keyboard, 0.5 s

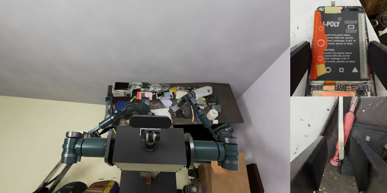R 238 1223 605, -12 98 16, 81 0 59, 24. L 50 1237 547, 67 74 -6, -12 3 -99, 62. Camera 1274, -1 85 53, 100 1 0

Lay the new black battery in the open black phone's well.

R> x1 L> a4 f2 w2 l1 x11
